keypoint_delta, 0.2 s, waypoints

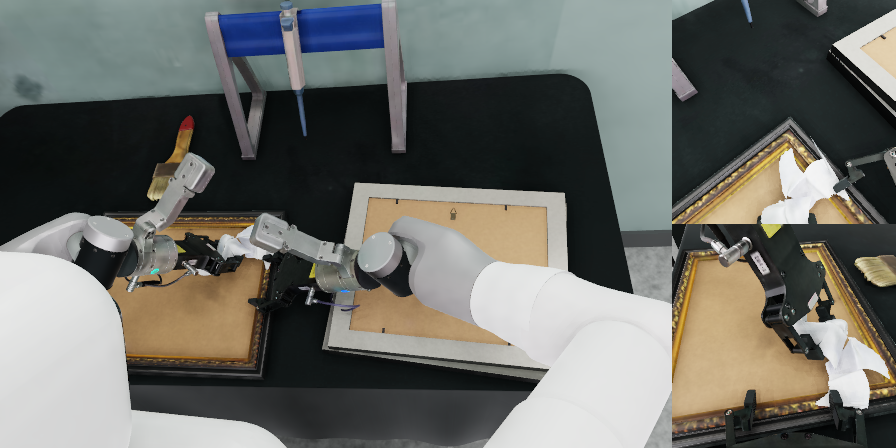R -234 847 412, -83 51 21, 24 -1 97, 69. L -302 837 461, 38 82 42, 75 0 -67, 40. Camera 875, -12 85 51, 99 14 0

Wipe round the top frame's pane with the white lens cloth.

R501505496502503502499504494 L500489516495499507505498498
